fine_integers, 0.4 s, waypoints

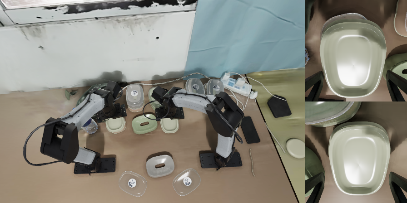R 228 -70 40, -1 0 -100, 5 -100 0, 97. L 226 218 81, 2 -1 -100, 21 -98 2, 97. Camera -151 24 973, 46 -1 -89, -4 -100 -1
22756,-6981,3979,-31365,-734,86,9720,22632,21826,8136,31067,3296,343,9696

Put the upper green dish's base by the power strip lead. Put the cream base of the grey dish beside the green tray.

22250,-7448,3170,-31590,-743,350,9820,22632,21826,8136,31065,3309,343,9816
